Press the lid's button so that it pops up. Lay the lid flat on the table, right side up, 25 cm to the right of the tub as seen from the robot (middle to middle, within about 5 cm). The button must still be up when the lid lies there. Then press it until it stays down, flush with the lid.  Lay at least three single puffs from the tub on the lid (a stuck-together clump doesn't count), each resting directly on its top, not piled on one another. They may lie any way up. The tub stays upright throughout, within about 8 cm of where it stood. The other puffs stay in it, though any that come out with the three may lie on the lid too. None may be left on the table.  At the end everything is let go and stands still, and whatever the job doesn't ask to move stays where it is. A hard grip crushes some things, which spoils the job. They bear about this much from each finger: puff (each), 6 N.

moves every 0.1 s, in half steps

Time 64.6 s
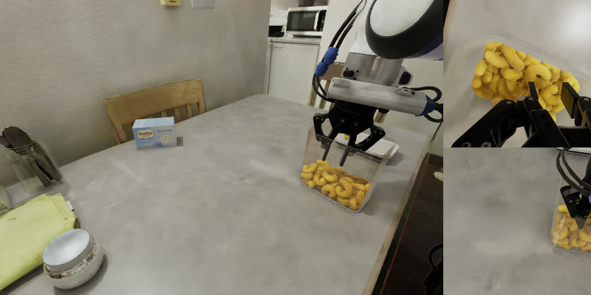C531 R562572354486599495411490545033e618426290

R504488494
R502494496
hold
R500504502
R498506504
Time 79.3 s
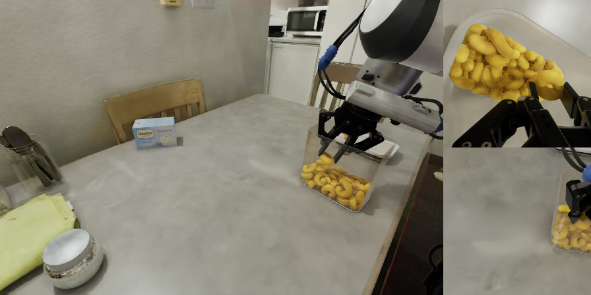C531 R561572358471595510412469536032e617426290

R511484472
R511492476
R507492482
R504492490
R500492496
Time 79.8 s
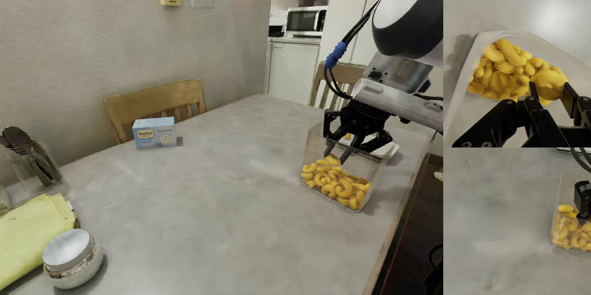C531 R562571355472596508412471537032e619425287

R498496500
hold
hold
hold
hold
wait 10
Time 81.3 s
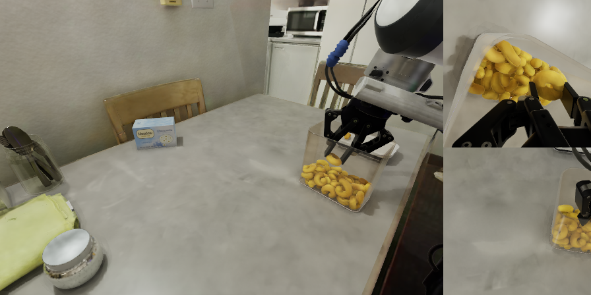C531 R562571354472596507412471537032e620425287

hold
hold
hold
hold
hold
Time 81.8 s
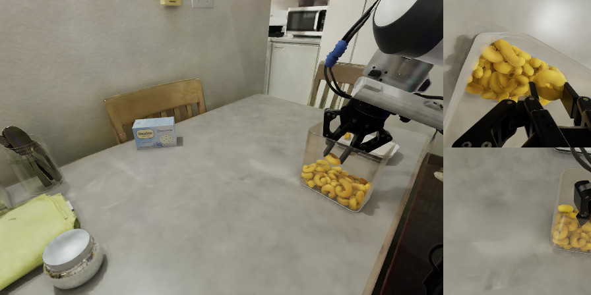C531 R562571355472596507412471537032e620425287

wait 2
R504470500
R504440500
R508394500500502500500
R512356494498506498500
R536350515494516496500
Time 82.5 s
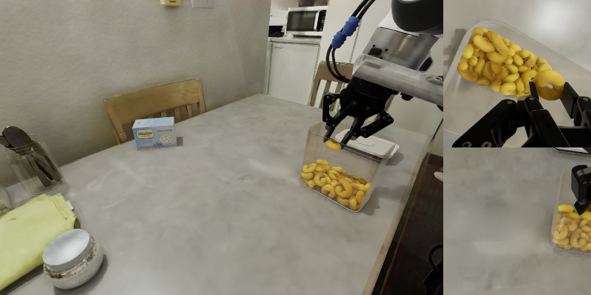C531 R561560357473596508411472537032e625422282

R561360536494522492500
R578404556494524490500
R580448566492524488500
R574482568492522488500
R549498547492516490500
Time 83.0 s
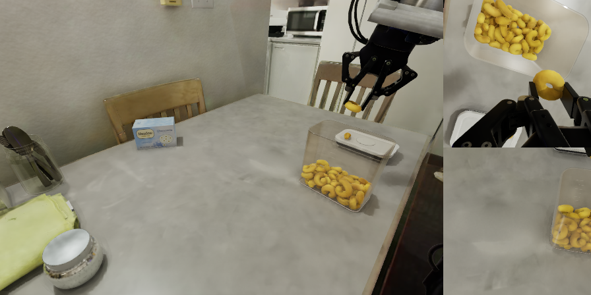C531 R574545368479597508416477549032e634420274

R544504551492514490500
R544506557492514490500
R552504568492516488500
R542502555494514490500
R544502559494514490500
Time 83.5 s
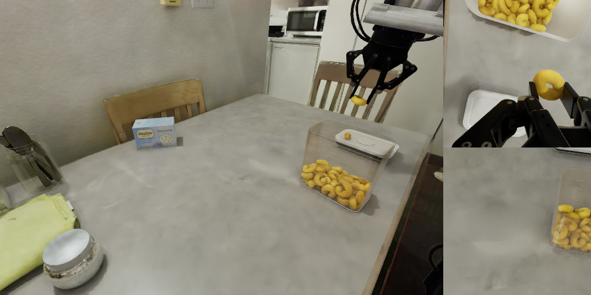C531 R582545379484598507419482556032e632421281

R546502561492516490500
R554502568492516490500
R544502555492514490500
R544506559494514490500
R544508561492516490500
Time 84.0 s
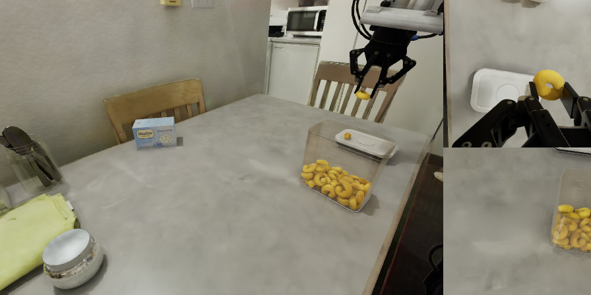C531 R591545389488599506423487563032e631423287

R550510571492516488500
R542508555494514490500
R542520557494514490500
R542532557492514490500
R546540563492516488500
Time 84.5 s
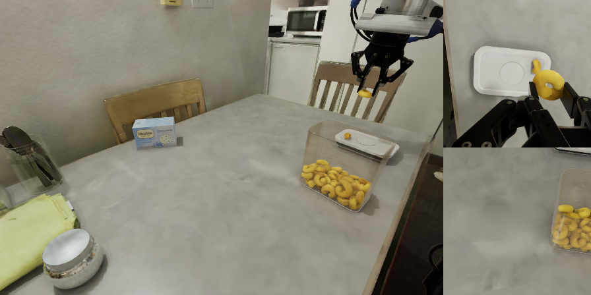C531 R599548400493600504428492569032e628426296

R536532551492514490500
R531546547494512490500
R525560541494512492500
R527572541494514490500
R521558533496510492500
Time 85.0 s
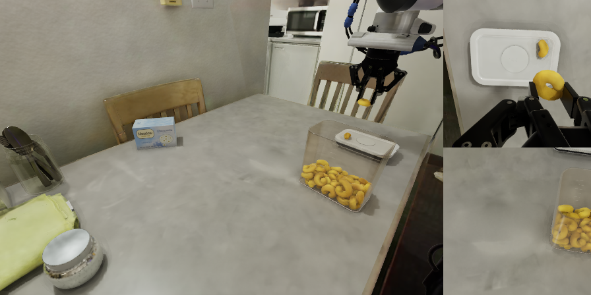C531 R606558408498600500434498575032e625432307

R515566530498508494500
R509572526
R505576522
R503564518
R496556514
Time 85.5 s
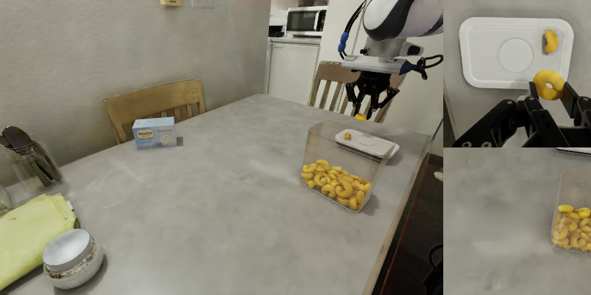C531 R609571411501600499435501576032e622438315

R494546512
R490540510
R490534508
R488522508
R488518506
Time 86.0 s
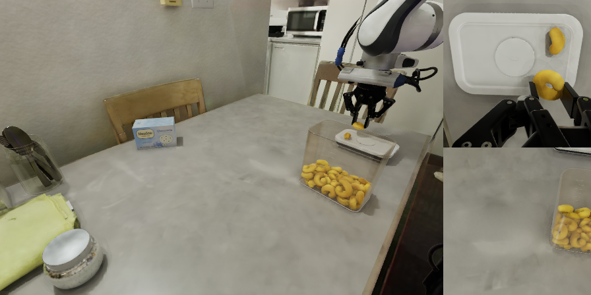C531 R610578412502600499436502577032e621441319

R486516506
R486518504
R486518504
R486518504
R486518504
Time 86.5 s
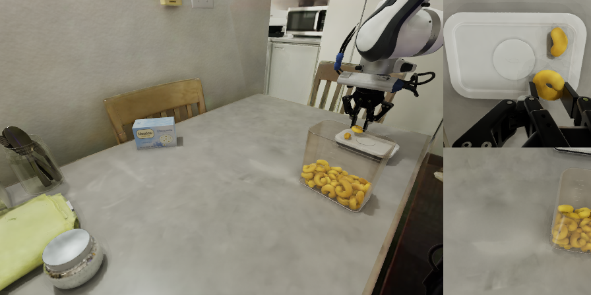C531 R610581412502600499436502577032e620443321

R486514504
R486508504
R486504504
R486500504
R486500504
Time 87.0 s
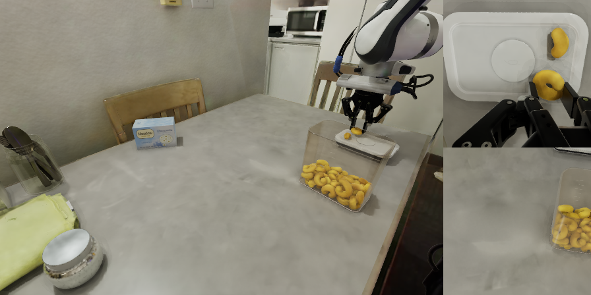C531 R610583412502600499436502577032e620443321

R486500504
R490500502
R494502502
hold
hold
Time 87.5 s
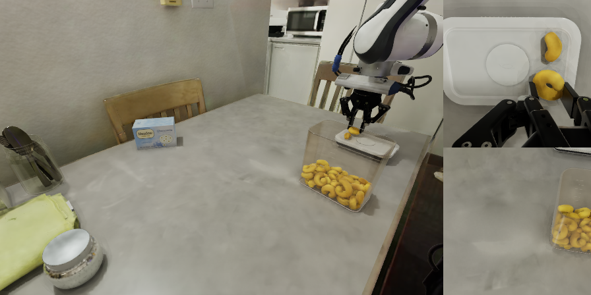C531 R608583412500600500436500577032e620443321

hold
hold
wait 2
R500480500500500500506
R500462500500500500506
R500424496
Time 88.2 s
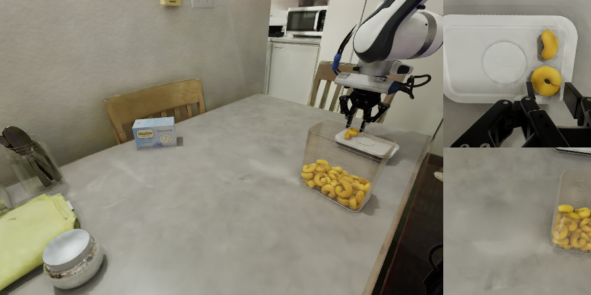C531 R608581414500600501436499577038e620443321

R500390488
R493358466
R486340446
R469352413
R456374381496502494500
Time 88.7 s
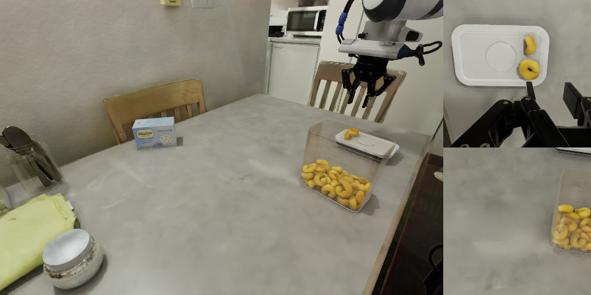C531 R602559412497600502435497576038e623434310

R452418367496502494500
R456452365496502494500
R464474371496504494500
R483486400496504492500
R483490406498504494500
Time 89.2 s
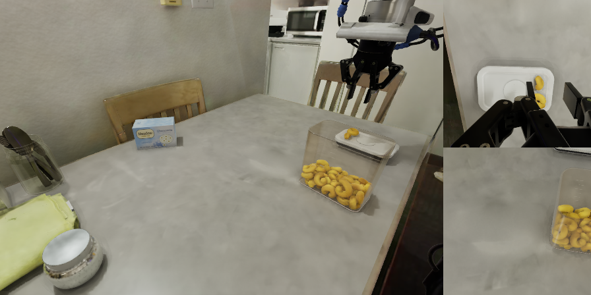C531 R592551394497600500434498575038e625427296

R477492407500504494500
R469494399500504494500
R475494417502504494500
R473494415504504496500
R471496415504504496500
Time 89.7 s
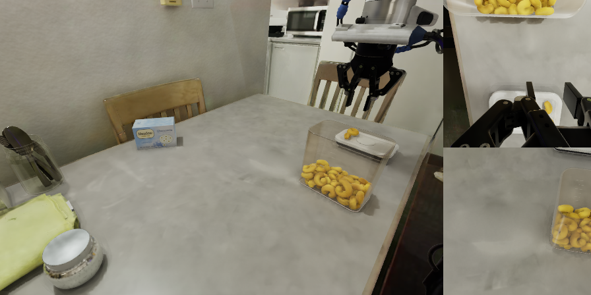C531 R585552383498600498434500576038e626424291

R467496407504504496500
R476496421504504496500
R480494427504504496500
R486494434504504496500
R488494438504504496500
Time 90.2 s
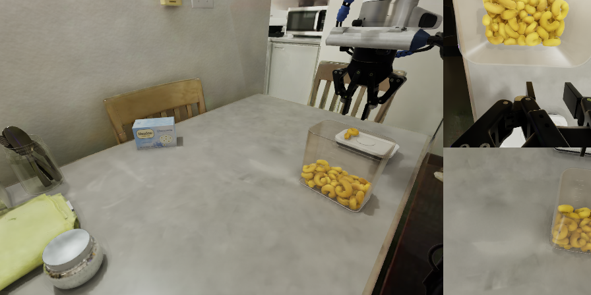C531 R577552370499600498435501576038e627423285

R490494444504504496500
R492494450504504496500
R501494462504504496500
R503494466504504498500
R505496470506504498500
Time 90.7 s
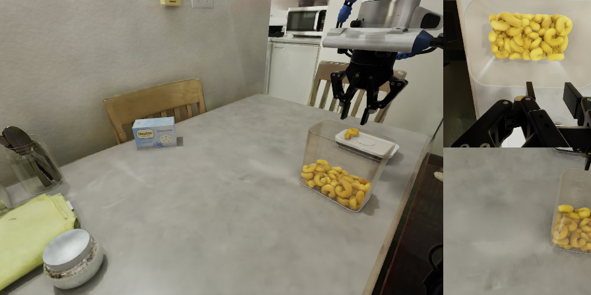C531 R573553364499600498435501576038e628422282

R503496468504504498500
R501496466504504496500
R499494466504504496500
R501494468504504496500
R505494474504502496500
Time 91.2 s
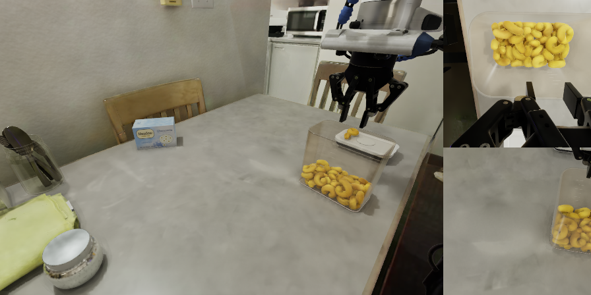C531 R571553362499600498435501576038e628422281

R509494480504502496500
R514494484504504496500
R514494486504504496500
R514494486504504496500
R514494486504504498500
R512494486
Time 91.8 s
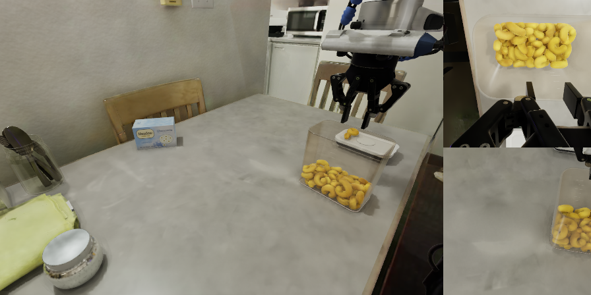C531 R572553360500600499436501576038e629422280

R508494490
R506496496
R504498500
hold
R500502504
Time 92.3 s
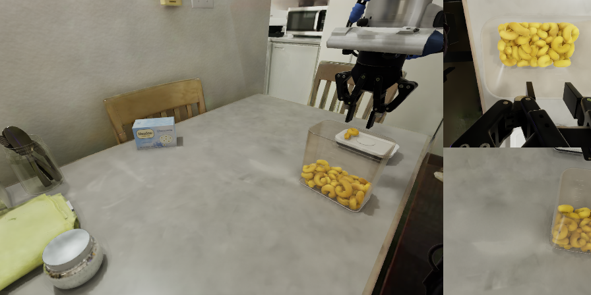C531 R573552359499600500436500577038e631421278

R498502504
R498502502
R496502502
R498502502
R498502502
R498502504
R498502504
R498502504
R498502504
R498502504
R498502504
R498502504
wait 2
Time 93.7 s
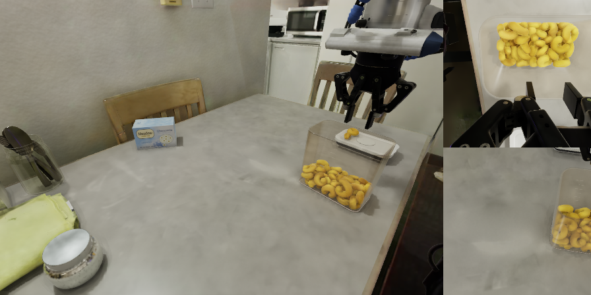C531 R573552359500600500436500577038e630421279

hold
hold
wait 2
R498526484492488498494
R495552472484478496494
R493558468480478497500
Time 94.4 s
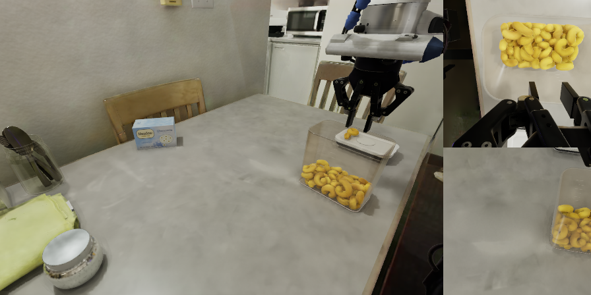C531 R573554358501600498433502574031e629421280

R487572460476474495500
R485574460474472495500
R483564463474476497500
R485558466476478497500
R485550470478482497500
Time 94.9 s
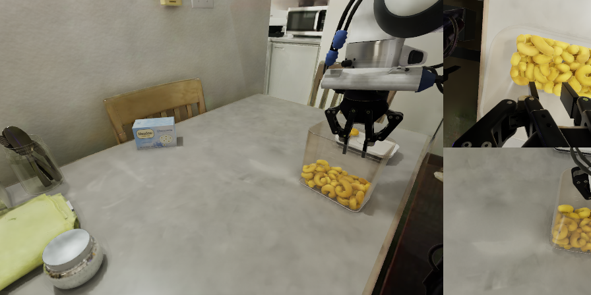C531 R572568353505599486421513560031e621425289

R487542474480484497500
R487534474482488499500
R487526476484490498500
R487520480488494500500
R489516482490498500500
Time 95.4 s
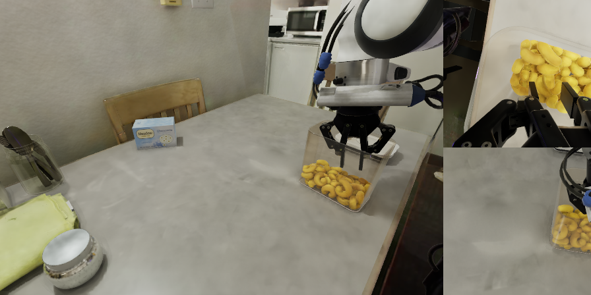C531 R572575351508598480418518554031e616428294

R489514482492500500500
R490514484494500502500
R490514484
R488510486
R488506488
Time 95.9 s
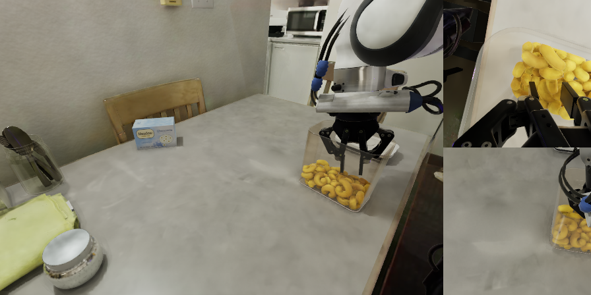C531 R572578350509597478417520553031e614429296

R488502490
R486500490
R486500490
R488500490
R490500492
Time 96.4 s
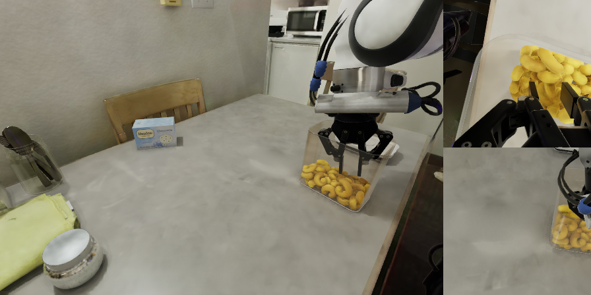C531 R571578349508597478417519553031e614429296

R494500496
hold
hold
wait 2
R502508500
R502514500
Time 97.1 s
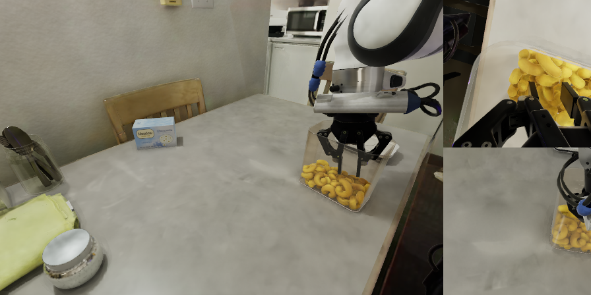C531 R570578349508597478417519553031e614430296

R502516500
R502518500
R502518500
R500516500
R500516500
